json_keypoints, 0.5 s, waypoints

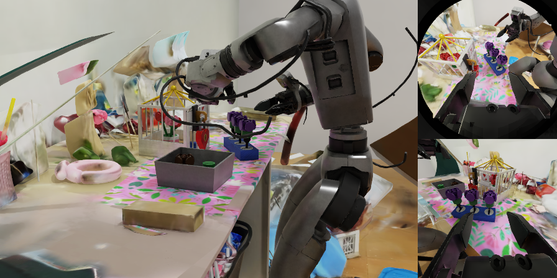R 162 -172 99, 76 62 -20, 63 -78 -1, 58. L 223 91 169, 1 -91 -42, -100 -1 0, 59. Camera -66 1226 368, 26 -94 -24, -96 -26 0
{"right": {"points": [70.3, -246.4, 123.2, 137.0, -141.9, 99.6, 186.3, -203.0, 99.0]}, "left": {"points": [222.1, 199.7, 219.9, 183.6, 90.6, 169.1, 262.9, 91.4, 169.0]}}

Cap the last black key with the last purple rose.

{"right": {"points": [68.3, -253.0, 124.5, 135.7, -148.3, 102.7, 185.4, -210.5, 102.8]}, "left": {"points": [221.7, 202.4, 219.5, 183.7, 92.9, 168.6, 264.1, 94.5, 168.7]}}
